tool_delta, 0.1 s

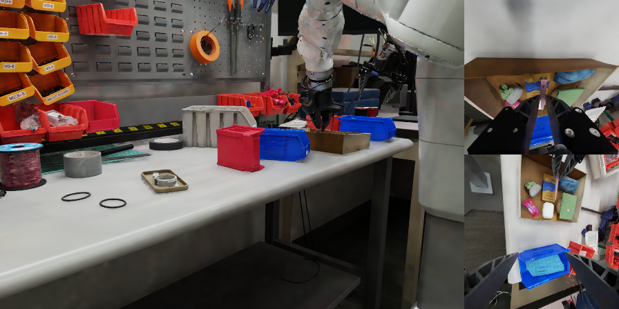R 475 78 1335, -27 94 21, -72 -34 61, 82. L 288 171 1251, 16 88 44, -74 -19 65, 8. Camera 239, 0 20 98, 100 0 0

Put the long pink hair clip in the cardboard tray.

R500500500500500500501 L504497516500500500492
